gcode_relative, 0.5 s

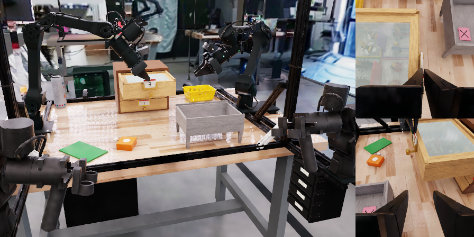R -71 -193 220, 16 80 -57, 98 -20 -1, 29. L -43 7 204, 0 -61 -79, -100 1 0, 2. Camera -1255 228 503, 90 -26 -36, -27 -96 0

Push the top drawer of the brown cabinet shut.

T1 G91 G1 X33.4 Y3.8 Z-14.8 A3.9 B10.5 C-15.1 S28.3
T2 G91 G1 X-0.5 Y0.6 Z10.2 A-0.4 B-0.3 C0.9 S12.9
